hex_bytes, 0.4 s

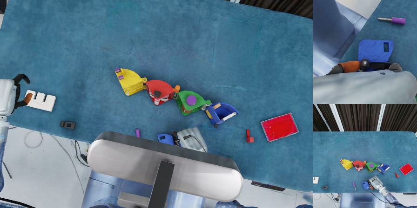R 74 1061 40, -48 86 -14, -33 -3 95, 17, tips 3 103 107, -8 119 132, -13 79 74, -29 85 66, -47 88 59. L -407 877 215, 48 80 37, -3 -40 91, 30, tips -2 101 114, 15 130 135, 23 76 92, 36 81 76, 55 87 71. Camera 1103, 0 98 18, 100 0 0

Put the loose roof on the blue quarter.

6A68CC33C87682772BFFF800800800800800800800800800800800800800800800800800800800800800A6F800800800800800800800800800800800800800800800
